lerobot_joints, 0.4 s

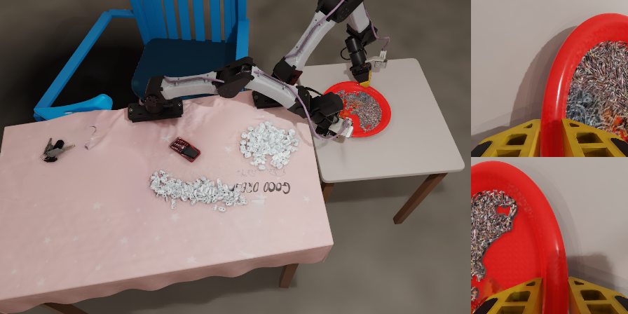R joints 76 164 133 -15 -7 35, 139 437 28, 4 70 -71, 71 -52 -48, 17. L joints 118 131 72 -36 47 57, -62 598 34, 67 29 -68, 71 -52 47, 14. Camera 933 -42 1239, -52 6 -85, 13 99 -1
{"right_j1.pos": 76.4, "right_j2.pos": 164.1, "right_j3.pos": 133.2, "right_j4.pos": -14.7, "right_j5.pos": -7.5, "right_j6.pos": 35.0, "right_grip.pos": 18, "left_j1.pos": 118.5, "left_j2.pos": 130.7, "left_j3.pos": 71.6, "left_j4.pos": -35.8, "left_j5.pos": 46.9, "left_j6.pos": 56.6, "left_grip.pos": 15}

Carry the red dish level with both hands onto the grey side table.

{"right_j1.pos": 76.6, "right_j2.pos": 164.3, "right_j3.pos": 132.8, "right_j4.pos": -14.4, "right_j5.pos": -6.4, "right_j6.pos": 34.8, "right_grip.pos": 40, "left_j1.pos": 118.4, "left_j2.pos": 130.4, "left_j3.pos": 70.2, "left_j4.pos": -35.2, "left_j5.pos": 45.4, "left_j6.pos": 56.4, "left_grip.pos": 40}
